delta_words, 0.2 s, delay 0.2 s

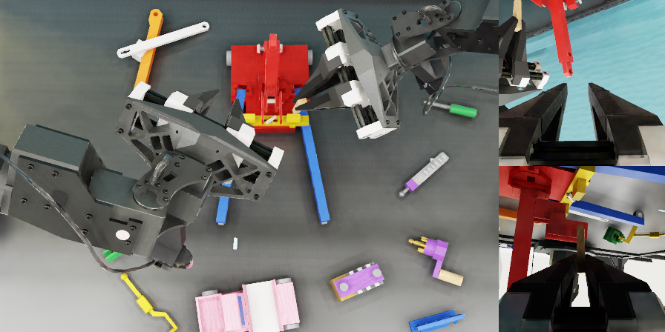R 62 671 274, -74 64 -19, 31 8 -95, 6. L -36 561 225, 21 65 73, -90 -16 41, 18. Camera 780, -1 96 27, 100 1 0

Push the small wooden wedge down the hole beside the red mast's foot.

R left 12 down 25 away 43 tipnear 4 cw 15 tipright 5 close 6 L right 4 down 10 away 18 tipnear 13 ccw 13 tipright 8 open 1
